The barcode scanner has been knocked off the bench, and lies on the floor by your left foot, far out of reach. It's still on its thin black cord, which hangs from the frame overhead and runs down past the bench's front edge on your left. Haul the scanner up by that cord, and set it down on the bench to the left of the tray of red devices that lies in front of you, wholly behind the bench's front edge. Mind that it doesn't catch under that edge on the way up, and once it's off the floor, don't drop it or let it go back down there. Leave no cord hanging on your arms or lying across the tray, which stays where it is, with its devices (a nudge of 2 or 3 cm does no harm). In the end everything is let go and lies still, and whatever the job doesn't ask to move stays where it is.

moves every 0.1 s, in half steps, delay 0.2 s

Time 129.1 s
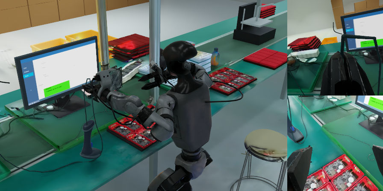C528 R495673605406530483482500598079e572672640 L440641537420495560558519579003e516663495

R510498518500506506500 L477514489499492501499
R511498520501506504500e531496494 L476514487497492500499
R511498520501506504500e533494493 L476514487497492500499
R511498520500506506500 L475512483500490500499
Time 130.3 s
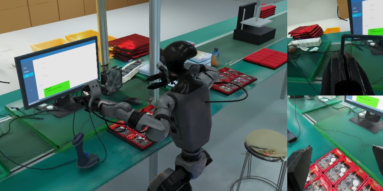C528 R503676613404528491491501600079e588671636 L430655536417504555555518582003e511665495

R509498517501506504500 L476504473501490504499
R513502524501506504500 L472508469501488504499
R511500523501506504500 L472508469501488501499
R511498523501506504500 L473506470501488501499
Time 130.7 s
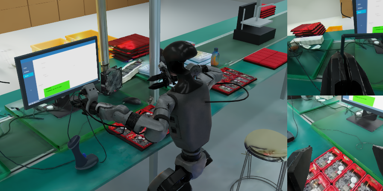C528 R505677615404527493493501600079e592672634 L427658534415504552552518583003e509666496

R511498520503506506500 L473508470501488501499e487514504
R513500521503506506500 L473508470503488503499e487516504
R513498524504506504500e524498482 L472512469501488501499
R513498524501508504500e523498483 L472516469500488500499
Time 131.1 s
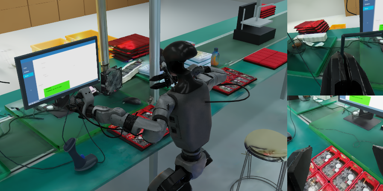C528 R508678617404526496496502600079e596672631 L423660532413505549549516586003e507667496

R511498523501508504500 L473510470500488503499
R513500524501508504500 L476510473500488500499
R514500523501506504500 L477512475500488497499
R516502524503508503500 L477514475501488496499
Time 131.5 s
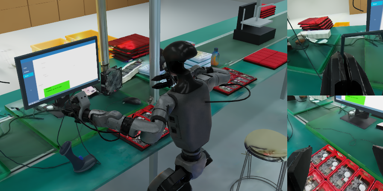C528 R510678620403525499499502600079e600672628 L418665529411507544545516588003e505668497

R514502525503508503500 L476516473501488496499
R514504525503508503500 L479516473501488496499
R516504524501508501500 L480516475501488496499
R514506525501508501500 L483516477503488494499
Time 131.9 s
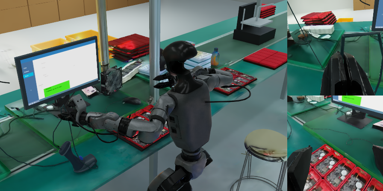C528 R513679622403523501501501600079e603673625 L415669527409511540541514590003e503668498

R514506525501508501500 L483514480503490494499
R513508524500508500500 L486514480503490494499
R514508523501508499500 L486514480503490494499
R513508521500508500500 L487512482503490494499
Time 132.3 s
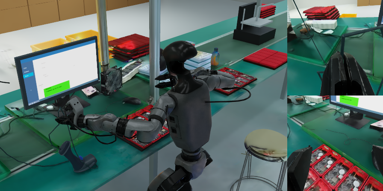C528 R515679624402522503503501600079e605675622 L413673525408515536538513592003e501668499

R513508521500508500500 L489508483501492496499
R510506518500506500500 L493504484503494497499
R509506517501506499500 L491502486503494497499
R509508517499506499500e508494491 L491502486503494497499
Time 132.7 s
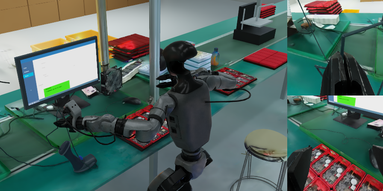C528 R516680625402521504505501600079e607676620 L411676524408519533536511593003e500668499

R510510518499508499500e508492491 L490504484503492497499
R510506518500506500500 L490504484501492499499
R509504517500506500500 L491502486501494499499
R509504517500506500500 L491502486503494497499
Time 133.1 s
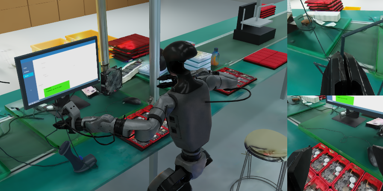C528 R517680627403522505506501600079e608675619 L410678523408521532535510593003e499668500

R510506518500508500500 L491502486503494497499
R510506518500508500500 L493502487503494497499
R510506518500506500500 L491502486501494499499
R509506517499506499500 L491502486503494497499
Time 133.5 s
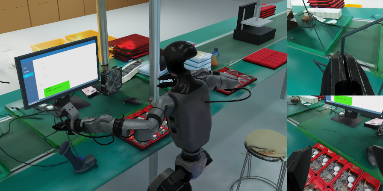C528 R518681628402521507507501600079e608675618 L409679523408524530533510594003e498667500

R510508518499506499500 L490502487503494497499
R511508517499506499500 L491504486503492497499
R510508516499506499500 L493502487501494499499
R509506514500506500500e507492493 L494498489
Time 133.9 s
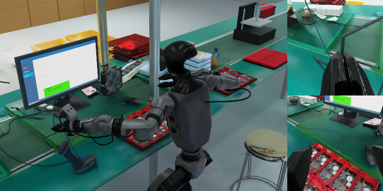C528 R518681629402521507507501600079e609675617 L409681522408526529532509594003e498667501

R507506513500506500500e506492494 L496494490
R506506511500506497500 L496492490
R504504510 L496492490
R504506510 L496492490
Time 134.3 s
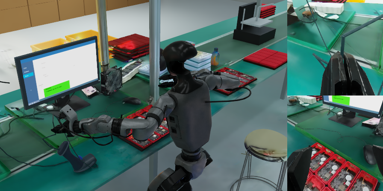C528 R519681629402520508508501600079e610674616 L408682522408528528531509595003e497667501

R504506507 L497492494
R503504506 L497492497
R501502504 L499494499
hold
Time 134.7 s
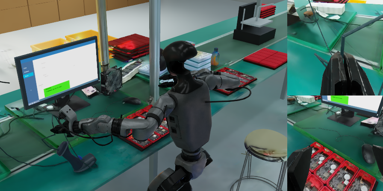C528 R519681630403521509509501600079e610674616 L408682521408527527530508595003e497667501

hold
hold
hold
L508498497501500499540
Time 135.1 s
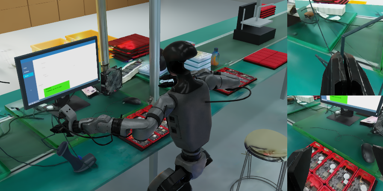C528 R520682630403522510510501599079e610674616 L408681520407527527530508595003e497667501

L517496494500500497540
L535490493499500493540
L549486490497500489540
L565464489496504487534
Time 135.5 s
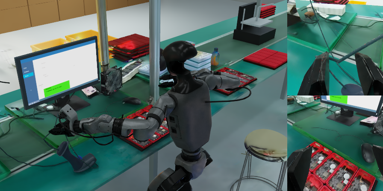C528 R520682630403522510510501599079e610674616 L410681520408527527530507595040e499667500

L572444487496508487518
L575422487497514489505
L574408489497518492500
L548434494499512496500
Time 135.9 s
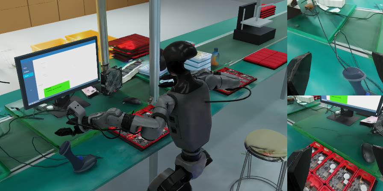C528 R520682630403522510510501599079e610674616 L421675516411536527532508595079e506663497

L521466499501506499500
L504490499
L501500493
L503502494
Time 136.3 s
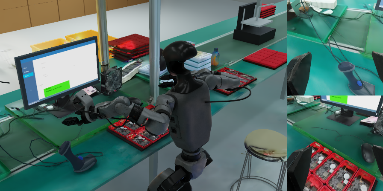C528 R520682630403522510510501599079e610674616 L428665516414538533539507592079e511658496

L501504493
L500502494
L500502494
hold
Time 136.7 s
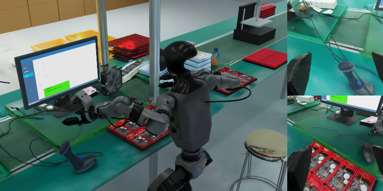C528 R520682630403522510510501599079e610674616 L428665515414538533539507592079e511658496

hold
hold
hold
hold
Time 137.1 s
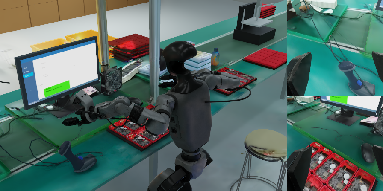C528 R520682630403522510510501599079e610674616 L428665515414538533538507592079e511658496

hold
hold
hold
hold
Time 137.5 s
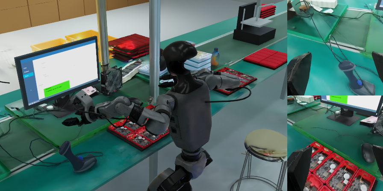C528 R520682630403522510510501599079e610674616 L428665515414539533538507592079e511658496

hold
hold
hold
hold
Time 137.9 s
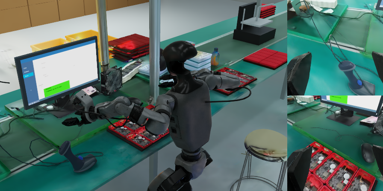C528 R520682630403522510510501599079e610674616 L428665515414539533538507592079e511658496

done
